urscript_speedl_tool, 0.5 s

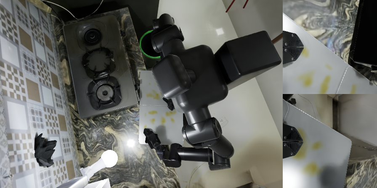R 222 1349 198, 22 68 -70, -96 0 -30, 0. L 33 1371 38, -36 74 56, 85 2 52, 0. Camera 1394, 0 97 22, 100 0 0

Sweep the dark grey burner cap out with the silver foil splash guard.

speedl(in_tool([0.000, 0.000, 0.000, 0.00, 0.00, 0.00]), a=5) # right
rq_move(255) # right
speedl(in_tool([0.037, 0.032, 0.033, -0.01, 0.05, 0.01]), a=5) # left
rq_move(255) # left
